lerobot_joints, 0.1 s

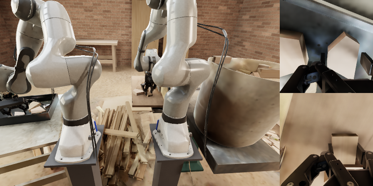R joints 17 16 -8 -148 6 164 -18, 436 -168 82, 0 -1 -100, -38 93 -1, 42. L joints 24 42 32 -125 -72 155 87, 260 705 23, 15 9 -99, -50 86 0, 64. Camera -534 -7 599, 88 -8 -46, -7 -100 4
{"right_j1.pos": 16.9, "right_j2.pos": 15.8, "right_j3.pos": -8.0, "right_j4.pos": -148.3, "right_j5.pos": 6.0, "right_j6.pos": 163.5, "right_j7.pos": -17.7, "right_grip.pos": 49, "left_j1.pos": 24.4, "left_j2.pos": 41.6, "left_j3.pos": 31.9, "left_j4.pos": -124.8, "left_j5.pos": -71.8, "left_j6.pos": 155.1, "left_j7.pos": 86.7, "left_grip.pos": 73}

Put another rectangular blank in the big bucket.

{"right_j1.pos": 18.0, "right_j2.pos": 10.3, "right_j3.pos": -9.6, "right_j4.pos": -149.2, "right_j5.pos": 3.5, "right_j6.pos": 159.0, "right_j7.pos": -15.8, "right_grip.pos": 3, "left_j1.pos": 21.4, "left_j2.pos": 37.2, "left_j3.pos": 35.5, "left_j4.pos": -127.6, "left_j5.pos": -66.9, "left_j6.pos": 153.9, "left_j7.pos": 82.8, "left_grip.pos": 73}
